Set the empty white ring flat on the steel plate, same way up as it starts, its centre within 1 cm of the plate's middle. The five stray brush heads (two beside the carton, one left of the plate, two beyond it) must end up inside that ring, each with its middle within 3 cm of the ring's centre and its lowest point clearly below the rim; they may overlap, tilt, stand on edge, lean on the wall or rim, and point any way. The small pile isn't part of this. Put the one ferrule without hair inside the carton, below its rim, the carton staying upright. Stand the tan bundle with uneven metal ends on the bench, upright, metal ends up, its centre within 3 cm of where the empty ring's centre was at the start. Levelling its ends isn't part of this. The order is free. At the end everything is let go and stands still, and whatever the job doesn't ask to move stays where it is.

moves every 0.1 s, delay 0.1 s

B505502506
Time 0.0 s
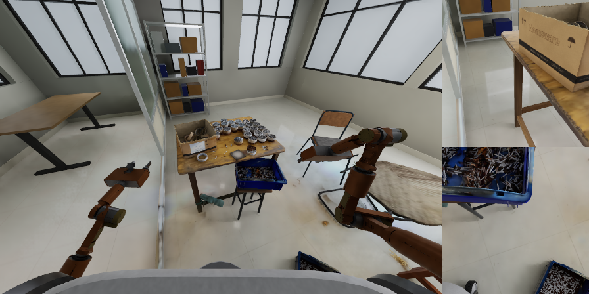C539 R613619365500588547600501500084e627632303 L387629372502516599600501498084e383648221 E500539

R502500501 B509504508
R503500501 B514506511
R502500500 B517507513
B518508514
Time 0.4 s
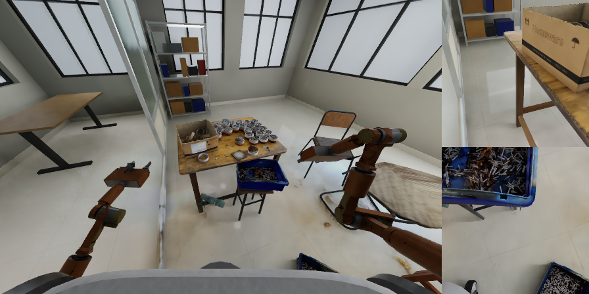C539 R612618366499588547600501500084e627631303 L387628372501516599600501499084e383647221 E500539

B519508514
B519508514
B519508514
B518508514
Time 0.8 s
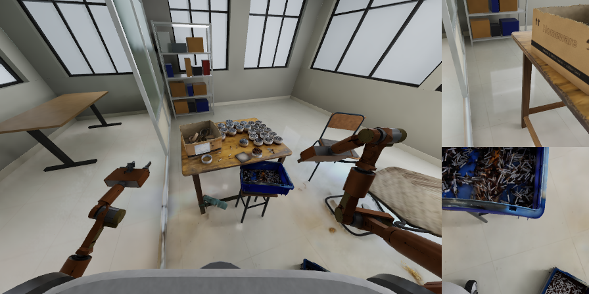C539 R611617370500588547600501500084e626630306 L386627377502516599600501498084e382645226 E500539

B518508514
B518508514
B518508514
B519508514
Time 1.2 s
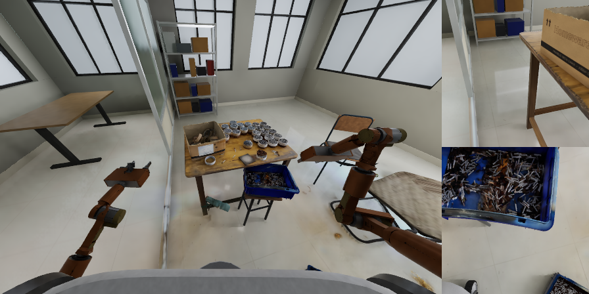C540 R613619366500588547600501500084e628632303 L388629373502516599600501498084e383648222 E500539

B519508513
B519508514
B519508514
B518508514
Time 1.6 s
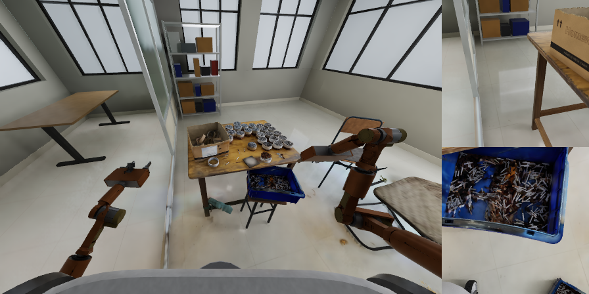C540 R607623365500588547600501499084e621636302 L382633373502516599600501498084e377652222 E500539

B518508514
B518508514
B518508514
B519508514
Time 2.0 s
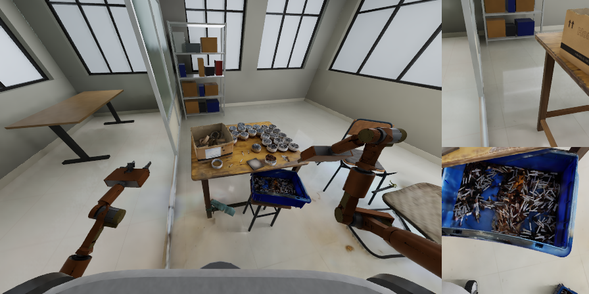C539 R612614368499588547600501502084e628627305 L387624369499516599600501500084e386643218 E500539

B519508514
B519508514
B518507514
B518507514
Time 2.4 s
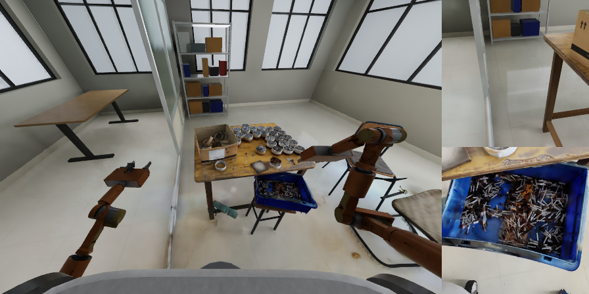C540 R612625366499588547600501500084e627638302 L387635371501516599600501499084e383654220 E500539

B518507514
B518508514
B519508514
B519508514
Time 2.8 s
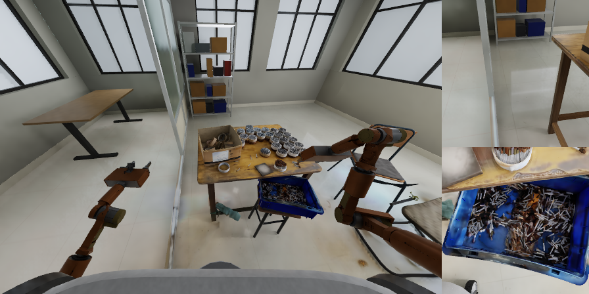C540 R614619361500588547600501500084e628632297 L388629368502516599600501498084e384647217 E500539

B519508514
B519508513
B518508513
B518508514
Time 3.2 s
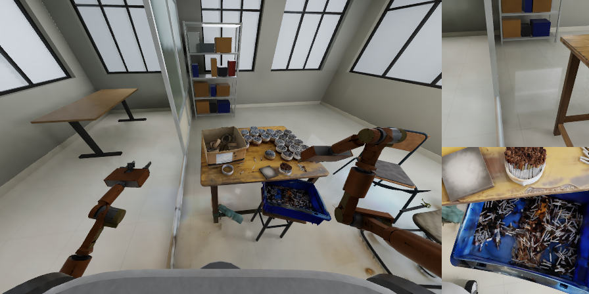C539 R614618368499588547600501500084e629631304 L389628374501516599600501499084e385647222 E500539

B518508514
B518507514
B519507514
B519507514
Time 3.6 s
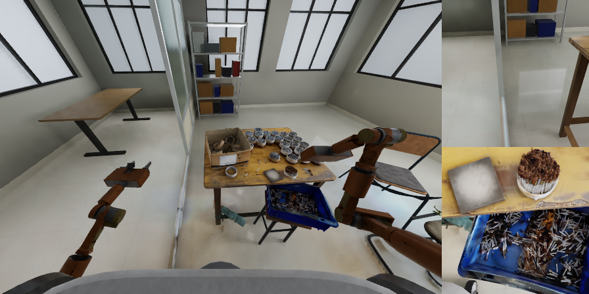C540 R618624363499588547600501500084e632637300 L392634369501516599600501499084e389653218 E500539

B519508514
B519508514
B519508514
B519508514
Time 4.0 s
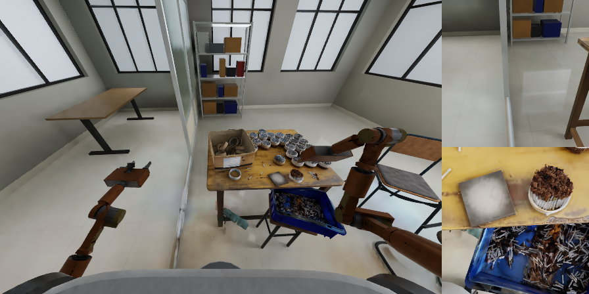C540 R614620365499588547600501501084e629633302 L389630370501516599600501499084e386649219 E500539

B518508514
B518507514
B518507514
B518507514
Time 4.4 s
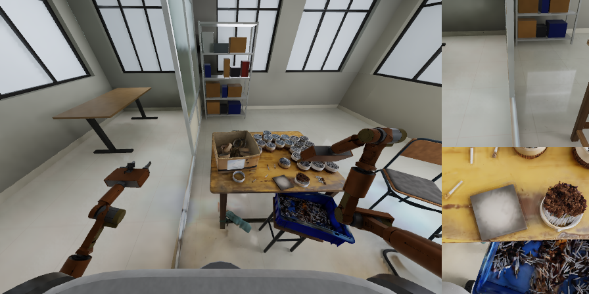C540 R611620366500588547600501499084e625633303 L386630374502516599600501498084e381649223 E500539

B519508514
B519508514
B519508514
B519508514
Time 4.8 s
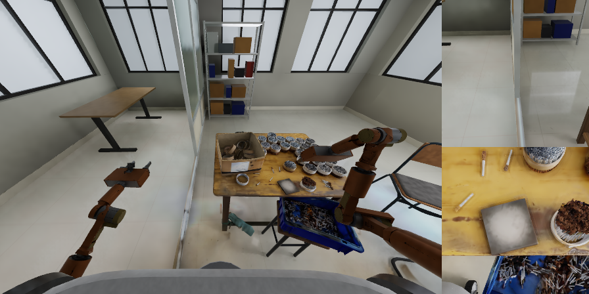C540 R614619367500588547600501499084e628632303 L388629375502516599600501498084e383648224 E500539

B519507514
B519507514
B519507514
B518507514
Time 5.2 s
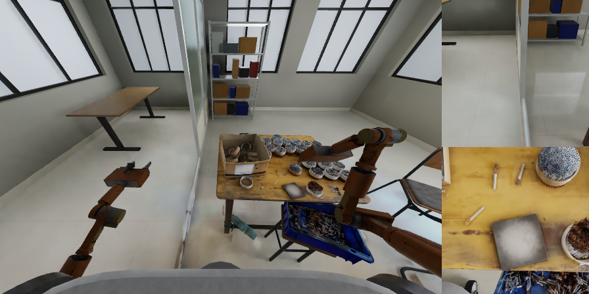C540 R612619363500588547600501498084e625632299 L386629373503516599600501497084e380648222 E500539

B518508514
B518508514
B518508514
B519507513
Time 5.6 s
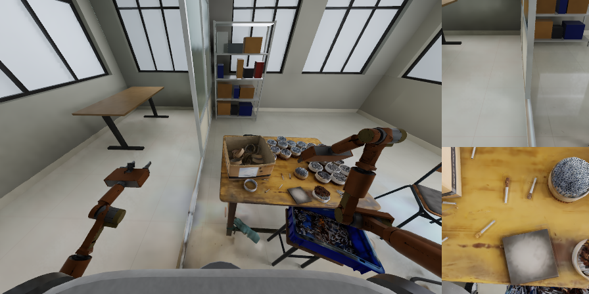C541 R613623365498588547600501502084e629636302 L388633367499516599600501501084e387652216 E500539

B519507514
B519507514
B519507514
B519508514
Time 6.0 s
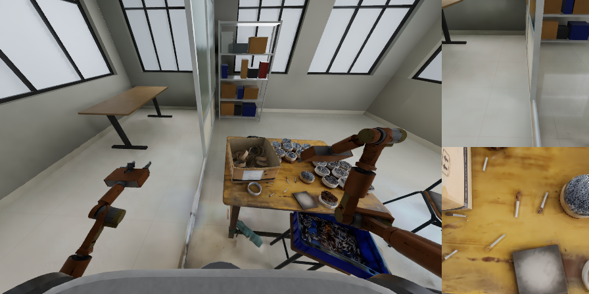C540 R613620364500588547600501499084e627633301 L387630372502516599600501498084e383649221 E500539

B514506510
B509504506
B505502504
hold
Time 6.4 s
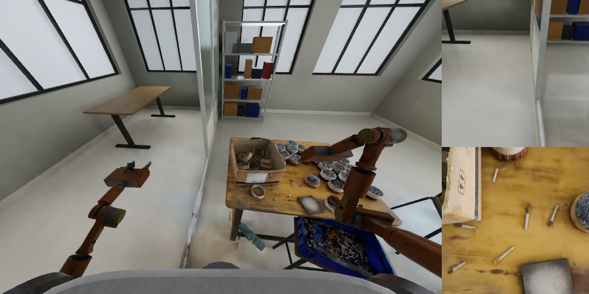C539 R614615364500588547600501499084e628628301 L388625372502516599600501498084e384644221 E500539

hold
hold
hold
R491509497499501500460
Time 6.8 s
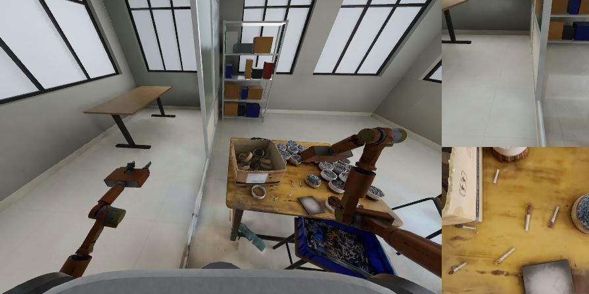C539 R614615364500588547600501499084e627629299 L389625372502516599600501498084e384644221 E500539

R481518494499501500460
R467530490494505500460
R458539486488509501474
R453543485484511502488
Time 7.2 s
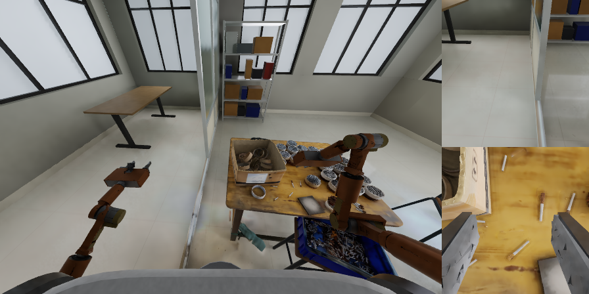C539 R603627360503592539600501491026e619633296 L389625372502516599600501498084e384644221 E500539

R453543485483513502500
R452543484483513503500e460507493
R452543484483513504500e460506490
R455540486485511504500
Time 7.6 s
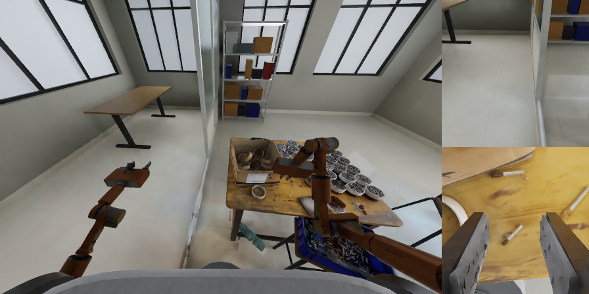C539 R583645354504599513596500471023e602636293 L389625372502516599600501498084e384644221 E500539

R457538487487510504500
R468528494492507503500
R477519501496503502500
R489509503
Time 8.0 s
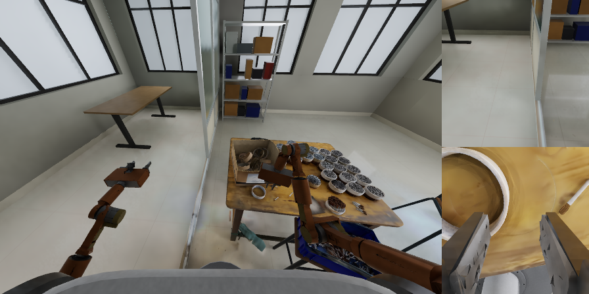C539 R569657351500600500592500461023e591637289 L389625372502516599600501498084e384644221 E500539

R497503501
hold
hold
R499510498
R499521497
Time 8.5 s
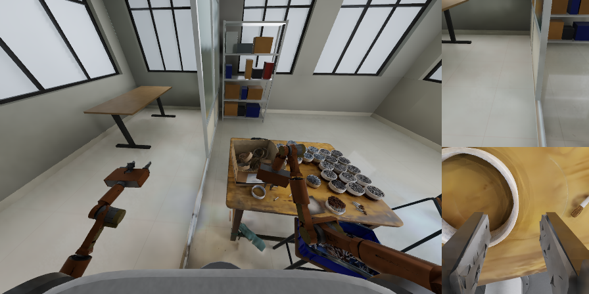C539 R568659352500600501592500461023e590638287 L389625372502516599600501498084e384644221 E500539

R499529496
R499533496
R500527497e510506489
R500520498e511504494
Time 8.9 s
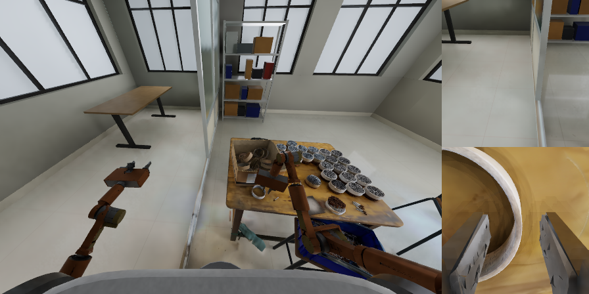C539 R567671350500600500592500461023e591640282 L389625372502516599600501498084e384644221 E500539

R501510499
R500502501
hold
hold
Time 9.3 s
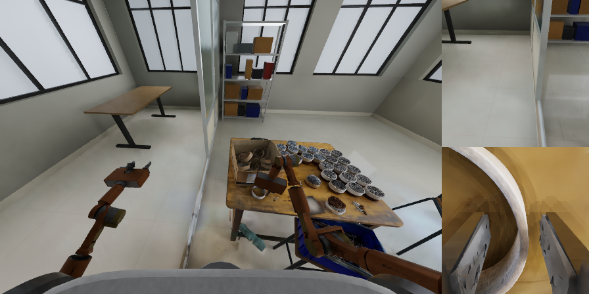C539 R568674351500600501592500461023e593641281 L389625372502516599600501498084e384644221 E500539

R500500500500500500478
R500500500500500500478
hold
hold
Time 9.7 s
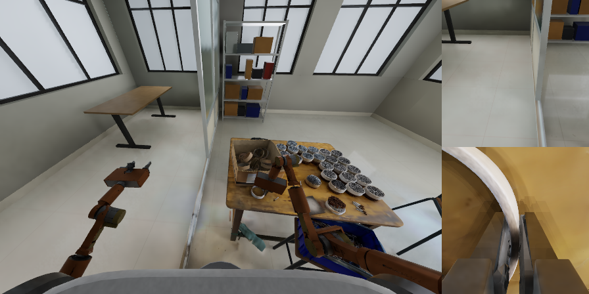C539 R568674351500600500592500461003e593641281 L389625372502516599600501498084e384644221 E500539

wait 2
R507491498
R513482496
R533485491
R550491487
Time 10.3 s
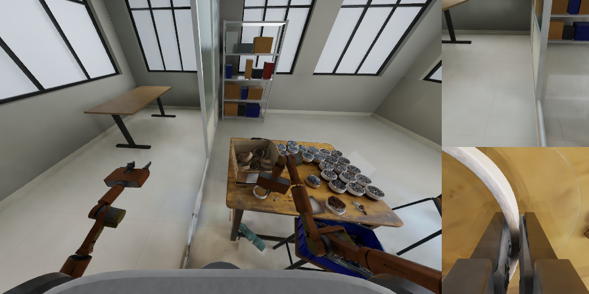C539 R573669349499600501592501462003e598642280 L389625371502516599600501498084e384644220 E500539

R559496484
R560500483
R561501483
R561500483
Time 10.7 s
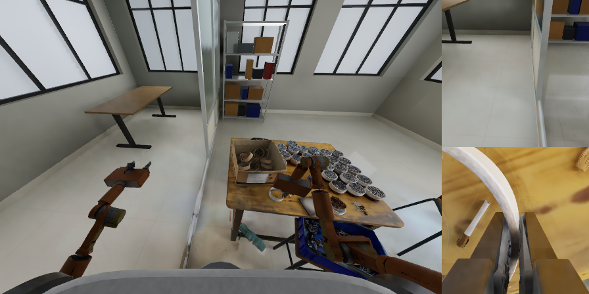C539 R599668342500600500592500461003e613643274 L389625372502516599600501498084e384644221 E500539

R560500483
R560500483
R556501484
R552501485
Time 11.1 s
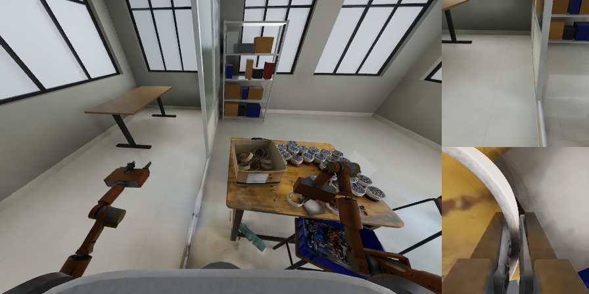C539 R623668335500600500592500461003e628642266 L389625372502516599600501498084e384644221 E500539

R543503487
R536505489
R524509493
R514513495
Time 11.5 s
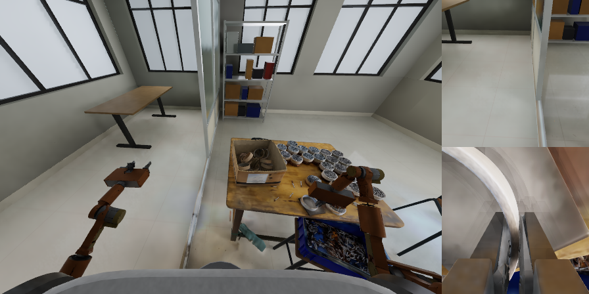C539 R638670331500600500592500460003e637641260 L389625372502516599600501498084e384644221 E500539

R506508498
R501502499
hold
hold
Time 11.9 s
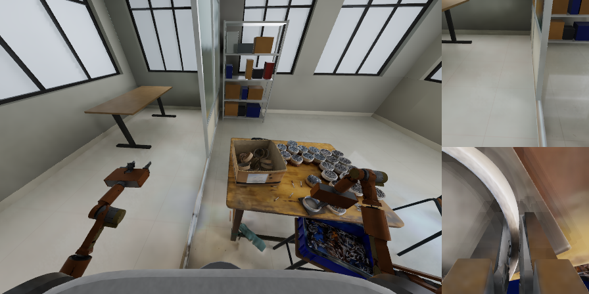C539 R639671331499600501592501461003e639640259 L389625372502516599600501498084e384644221 E500539

R499489503500499500520
R498478506500498500520
R487479526500493500508
R478482545500488500500
R472489553500485500500
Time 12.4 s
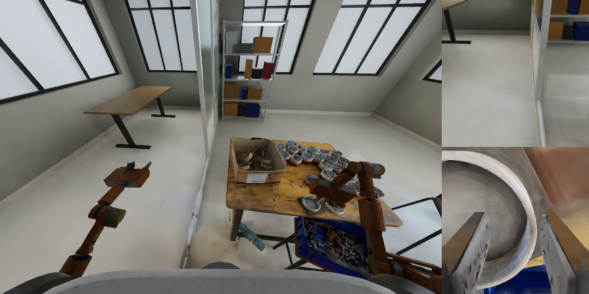C539 R634665340500600499595500470022e638638270 L389625372502516599600501498084e384644221 E500539

R471495555500484500500
R473499552501486500500
R475500549501488500500
R481505535500492500500
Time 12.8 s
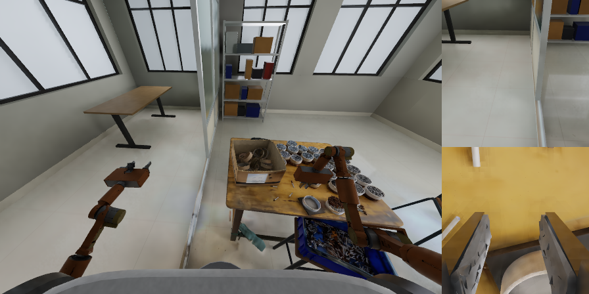C539 R623664361500600499600500491022e634634288 L389625372502516599600501498084e384644220 E500539

R487508523500495500500
R495505510
R499501503
hold
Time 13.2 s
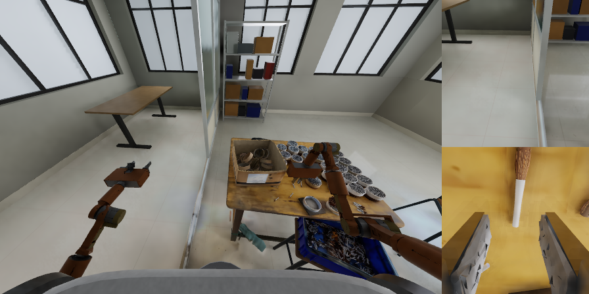C539 R620667367500600499600500495022e632632293 L389625372502516599600501498084e384644221 E500539

hold
R501508502
R502515504500501500500
R502519504
R501521503
